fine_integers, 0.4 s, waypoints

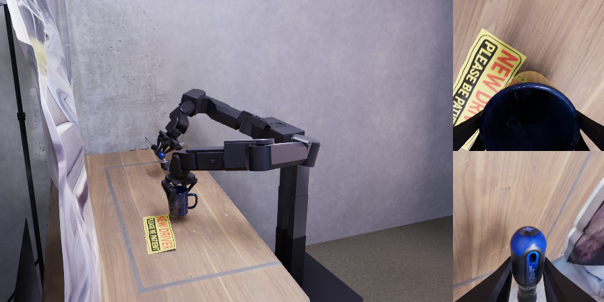R 557 -307 138, 57 -17 -80, 82 20 54, 33. L 629 101 107, 7 -22 -97, -94 -33 1, 81. Base. Camera 1163 1530 840, -43 -83 -34, -89 46 0
55726,-30721,13753,16600,19220,3490,3276,62942,10144,10668,24402,-17224,2729,8098,0,0,0

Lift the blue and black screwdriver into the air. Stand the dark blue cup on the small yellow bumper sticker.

57069,-24487,17609,11526,19248,5006,0,65397,12102,10599,27659,-12218,3087,4055,-2,0,-2
